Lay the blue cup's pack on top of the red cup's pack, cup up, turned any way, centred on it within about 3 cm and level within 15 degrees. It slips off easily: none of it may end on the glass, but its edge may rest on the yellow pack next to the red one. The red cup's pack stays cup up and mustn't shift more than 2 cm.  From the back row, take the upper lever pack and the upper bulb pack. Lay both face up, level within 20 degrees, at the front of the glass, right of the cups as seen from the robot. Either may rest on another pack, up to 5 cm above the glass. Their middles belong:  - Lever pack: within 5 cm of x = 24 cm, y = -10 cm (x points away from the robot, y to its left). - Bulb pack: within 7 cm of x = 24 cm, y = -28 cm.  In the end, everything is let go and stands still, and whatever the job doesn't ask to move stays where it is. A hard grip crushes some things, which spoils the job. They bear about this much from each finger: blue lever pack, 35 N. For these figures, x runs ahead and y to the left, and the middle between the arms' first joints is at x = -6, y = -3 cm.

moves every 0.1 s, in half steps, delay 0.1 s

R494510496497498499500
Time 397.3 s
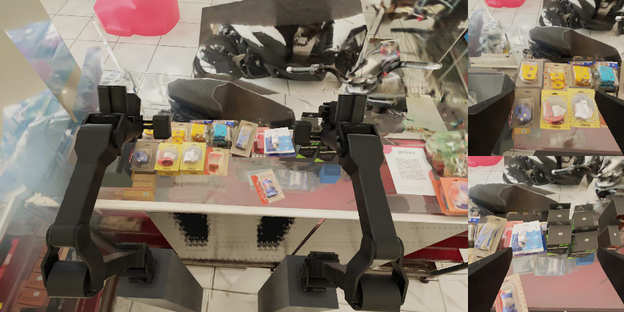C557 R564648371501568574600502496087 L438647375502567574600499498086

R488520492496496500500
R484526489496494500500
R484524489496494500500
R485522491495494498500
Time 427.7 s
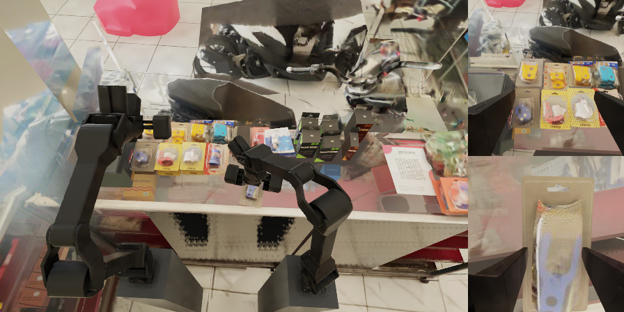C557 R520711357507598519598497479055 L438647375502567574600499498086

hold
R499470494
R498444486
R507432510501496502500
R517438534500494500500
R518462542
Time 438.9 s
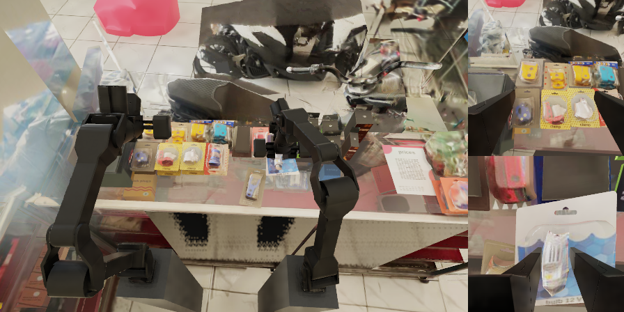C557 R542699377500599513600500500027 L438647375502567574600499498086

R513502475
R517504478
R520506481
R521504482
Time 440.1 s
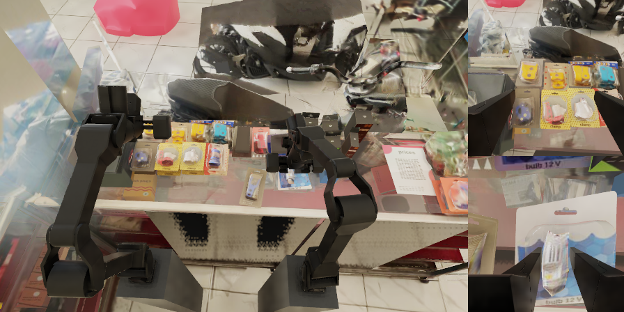C557 R553703366500599513600500500027 L438647375502567574600499498086

R518506486
R517504488
R515504489
R513502490
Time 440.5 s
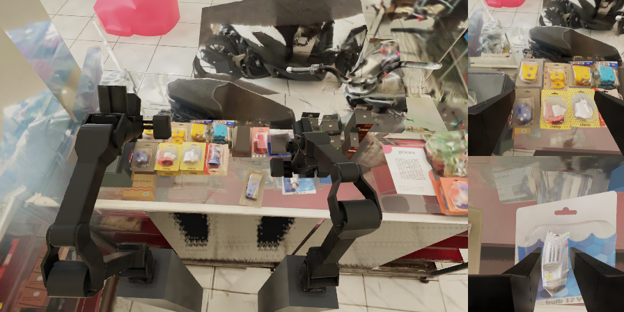C557 R556704362500599513600500500027 L438647375502567574600499498086

R511500491
R509502492
R508500494
R507500497
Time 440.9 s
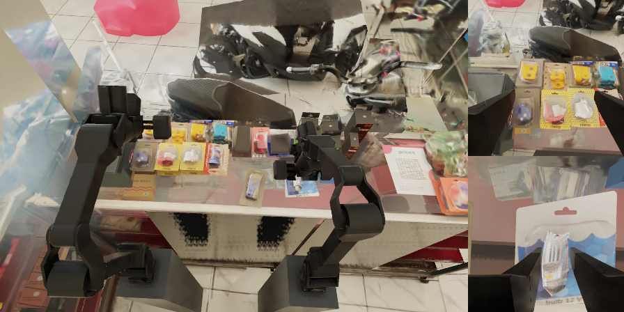C557 R558705360500599513600500500027 L438647375502567574600499498086

R506502498
R504504498
R504506498
R504504498
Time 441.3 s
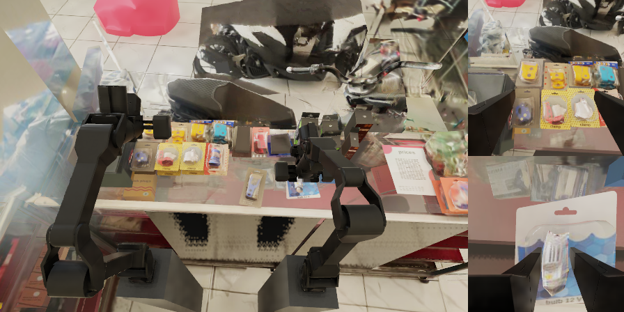C557 R559706360500599513600500500027 L438647375502567574600499498086

R504504498
R506504498
R505504496
R504504498
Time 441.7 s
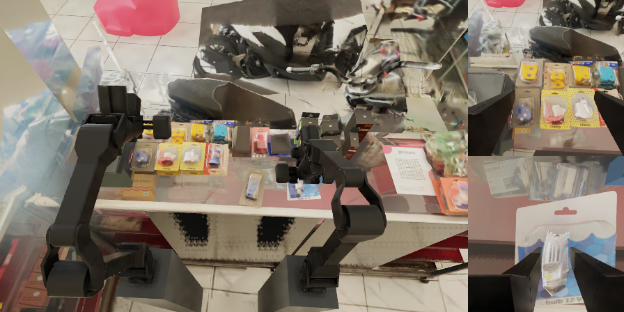C557 R560707359500599513600500500027 L438647375502567574600499498086

R504504498
R504504498
R503506497
R504504498
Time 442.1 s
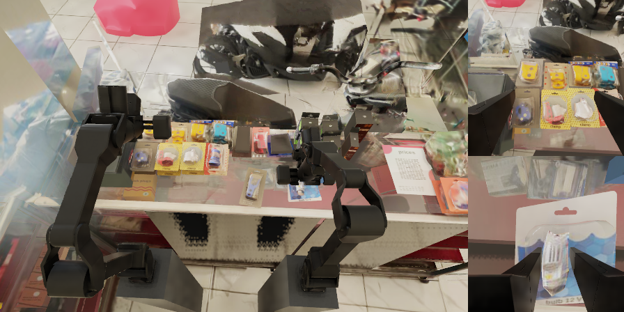C557 R561709358500599513600500500027 L438647375502567574600499498086

hold
hold
hold
hold
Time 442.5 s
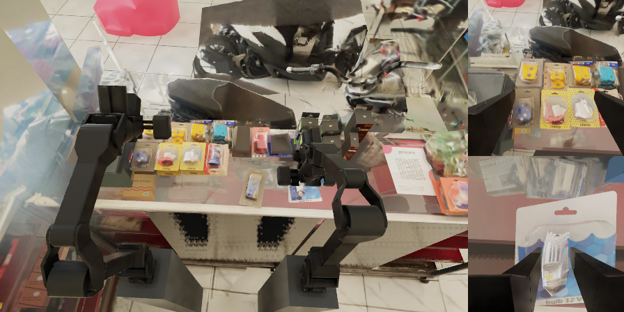C557 R562709358500599514600500500027 L438647375502567574600499498086

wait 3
R500504500
R500508500
R500508500
R500510500
R502506499
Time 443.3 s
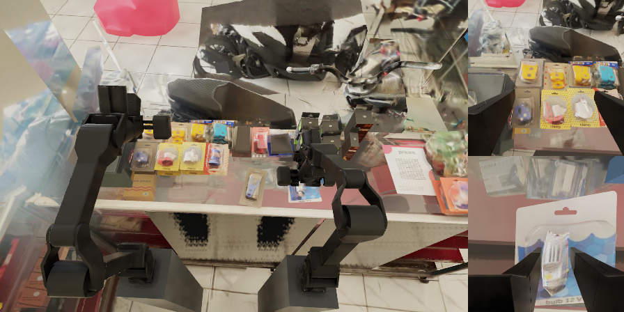C557 R562710358500599514600500500027 L438647375502567574600499498086

R500506500
R500508500
R500508500
R500508500
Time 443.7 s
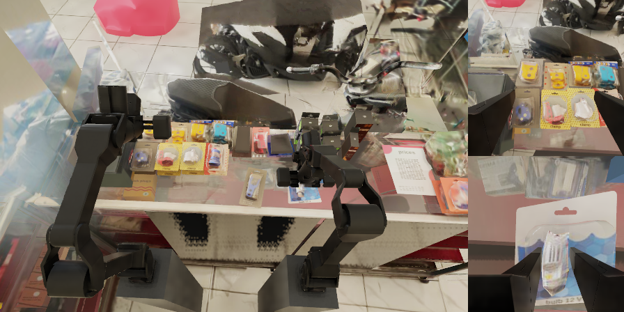C557 R562711358500599514600500500027 L438647375502567574600499498086

R498508501
R500508500
R500500500
hold
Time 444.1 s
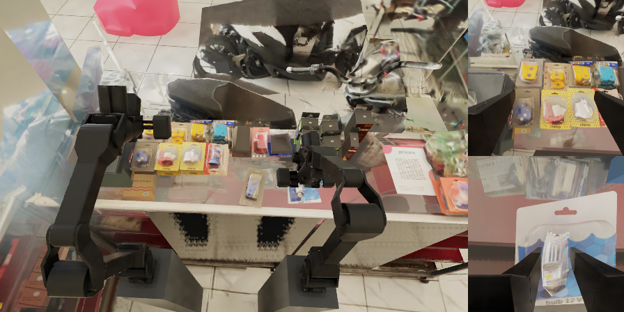C557 R562712358500599515600500500027 L438647375502567574600499498086

hold
hold
R500498500500500500515
R500494500500500500515
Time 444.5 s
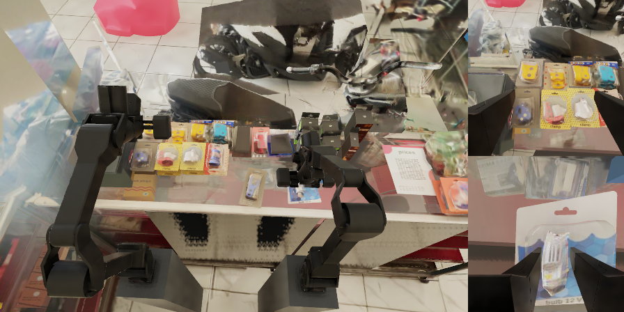C557 R562712358500599514600500500030 L438647375502567574600499498086

R499460494500500500509
R501426487
R500398480517500499527
R499388477530500500527
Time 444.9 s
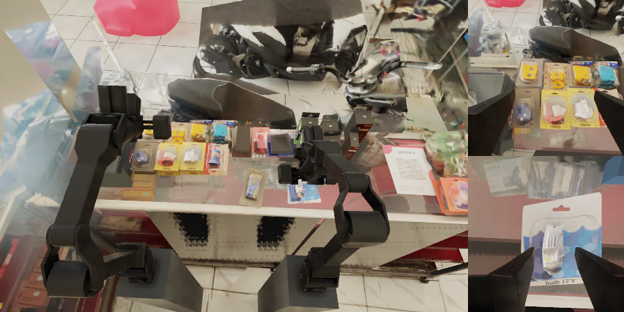C557 R562702356500599516600500500048 L438647375502567574600499498086

R498400479530500500532
R498418481526500500514
R500456489515500500508
R501486497
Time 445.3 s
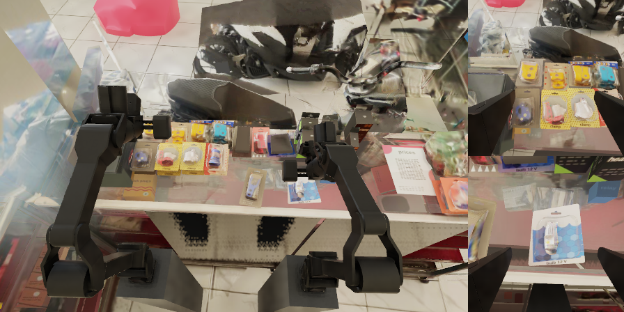C557 R561684353499594534600500501087 L438647375502567574600499498086

hold
hold
hold
hold
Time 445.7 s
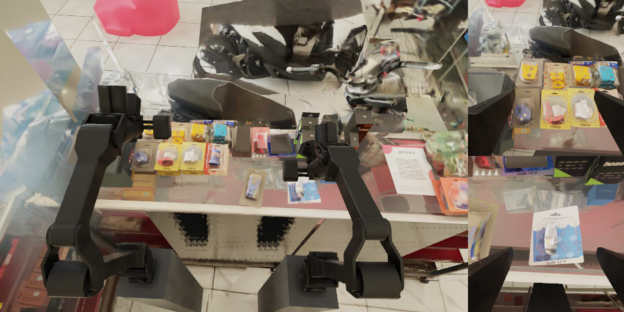C557 R561684353500594535600500501086 L438647375502567574600499498086

hold
hold
hold
hold
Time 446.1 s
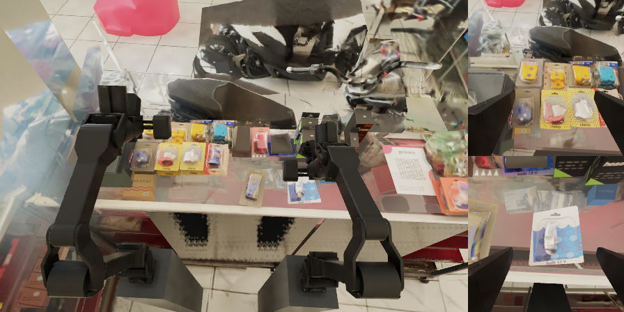C557 R561684353500594535600500501086 L438647375502567574600499498086

hold
hold
hold
hold
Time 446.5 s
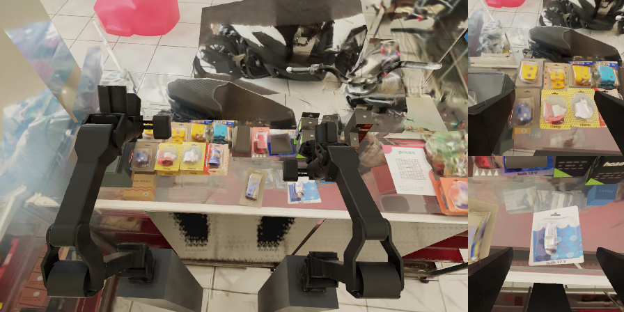C557 R561684353500594535600500501086 L438647375502567574600499498086

done
